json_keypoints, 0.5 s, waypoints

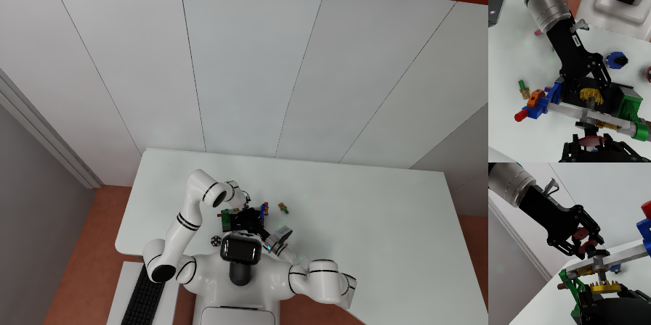R 301 -2 123, 64 76 -14, 58 -59 -55, 48. L 355 23 187, 29 -9 -95, -38 90 -20, 42. Camera -161 6 1423, 51 2 -86, 8 -100 3
{"right": {"points": [224.5, -92.5, 138.9, 281.6, 18.3, 141.4, 321.1, -21.8, 103.9]}, "left": {"points": [320.4, 33.4, 301.5, 343.3, 50.5, 180.9, 366.8, -5.3, 193.3]}}

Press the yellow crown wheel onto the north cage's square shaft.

{"right": {"points": [226.4, -92.4, 140.0, 296.6, 5.1, 130.9, 310.0, -8.3, 118.4]}, "left": {"points": [321.0, 33.6, 301.5, 351.5, 31.8, 185.1, 359.1, 13.8, 189.1]}}
